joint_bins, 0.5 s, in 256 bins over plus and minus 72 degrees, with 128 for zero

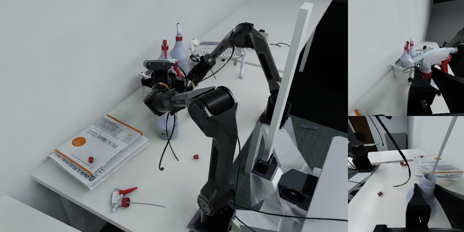R joints 15 121 -61 -86 -67 36, 343 -1 121, 5 96 -28, 100 -6 -1, 35. L joints -19 92 -55 66 -49 -52, 347 7 286, 46 -88 -11, -89 -46 0, 30. Camera -174 795 834, 41 -67 -62, -85 -52 0

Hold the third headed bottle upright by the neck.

128 128 128 128 128 128 0 128 134 133 125 127 138 72
